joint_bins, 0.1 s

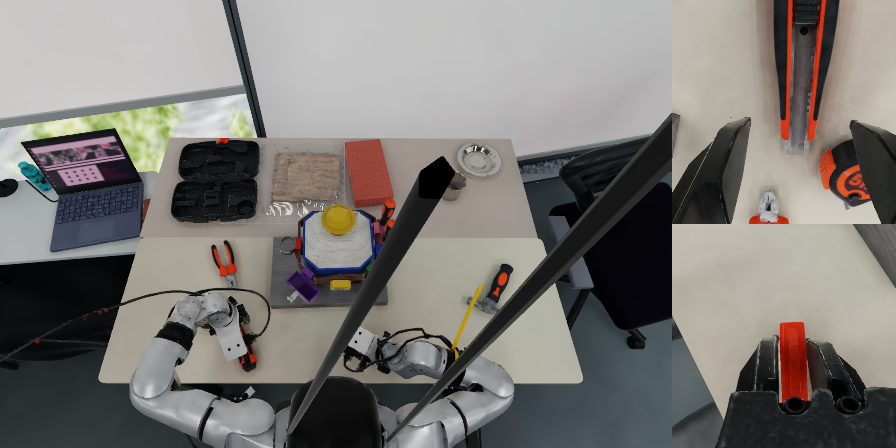R joints -37 -66 43 -49 80 59 -17, 189 -49 52, 28 52 -81, 89 -46 2, 15. L joints -60 84 -64 6 16 -51 -66, 237 240 55, 1 -1 -100, -40 91 -1, 52. Camera -2 0 981, 49 -1 -87, -1 -100 0

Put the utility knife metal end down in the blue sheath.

157 107 112 131 115 91 146 0 128 128 128 128 128 128 128 163
